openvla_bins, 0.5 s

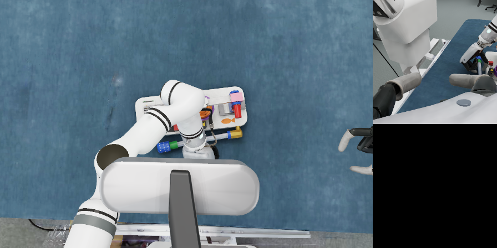R 347 74 830, -86 46 24, -42 -89 20, 35, tips -2 91 128, -16 122 152, -14 79 81, -30 80 71, -46 83 61. L 31 50 1103, -10 -39 92, 12 91 40, 24, tips -1 92 122, 21 115 146, 18 80 82, 34 81 71, 54 79 71. Camera 1120, 0 -15 -99

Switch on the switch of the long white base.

128 128 128 128 128 128 106 128 128 128 128 129 128 128 128 128 128 128 128 128 128 128 127 128 128 128 127 128 84 128 128 128 128 128 128 128 128 128 128 128 128 128 128 128
